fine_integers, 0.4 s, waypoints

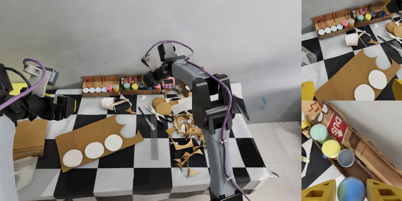R 556 -37 105, 47 49 -73, 68 -73 -5, 27. L 291 249 284, 71 -32 -63, -37 -93 5, 80. Camera -110 2 723, 66 -5 -75, -7 -100 0
55639,-3655,10520,-24942,-9528,-9507,2712,29069,24935,28374,26205,-4733,12401,8039

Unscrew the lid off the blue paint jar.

48252,-2435,14645,-24947,-9075,-10640,1578,29157,20388,25871,23458,-7767,13322,7179
